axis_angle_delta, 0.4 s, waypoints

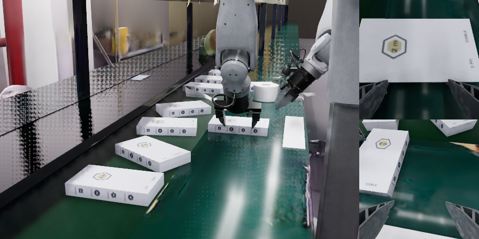R 193 -275 64, 63 9 -77, 14 -99 0, 72. L 302 -93 26, 2 -49 -87, -100 -2 -1, 83. Camera 154 1113 397, 26 -92 -28, -96 -27 0

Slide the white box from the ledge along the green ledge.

right position: -1.1 -0.7 -0.3; rotation: -0.39 -0.74 -0.56 0.9; gripper: 7.2
left position: -0.3 -2.6 -0.1; rotation: -0.22 0.71 0.67 0.6
